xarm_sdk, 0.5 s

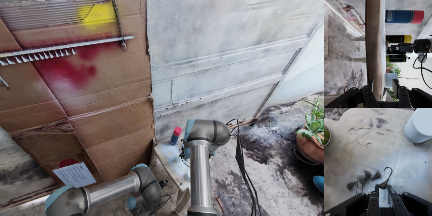R 605 -216 43, -8 7 -99, -74 66 11, 19. L 390 -56 35, 50 -83 -26, 13 -22 97, 46. Camera -40 -14 1371, 68 -1 -73, -2 -100 0
right.set_servo_cartesian([605.1, -215.8, 43.0, 173.7, -0.2, -131.7])
right.set_gripper_position(180)
left.set_servo_cartesian([390.0, -55.8, 34.8, 104.8, -0.1, 31.1])
left.set_gripper_position(445)

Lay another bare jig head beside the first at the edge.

right.set_servo_cartesian([470.5, -148.3, 49.7, 179.7, -2.9, -187.4])
right.set_gripper_position(0)
left.set_servo_cartesian([389.8, -55.7, 34.6, 104.9, -0.1, 31.1])
left.set_gripper_position(442)
